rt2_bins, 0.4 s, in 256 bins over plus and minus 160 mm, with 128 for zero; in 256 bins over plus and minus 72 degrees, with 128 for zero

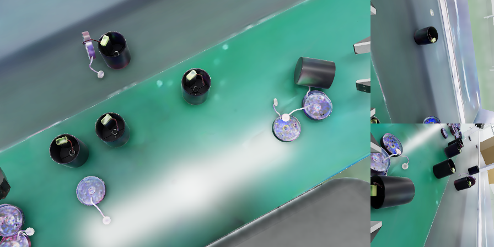R 264 -403 83, 39 79 -47, 80 -55 -26, 87. L 364 344 167, 80 -17 -57, -23 -97 -3, 107. Camera 153 33 786, 21 -9 -97, -42 -91 0

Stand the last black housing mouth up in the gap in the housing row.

0 128 125 115 127 128 128 44 128 128 128 128 128 128 0
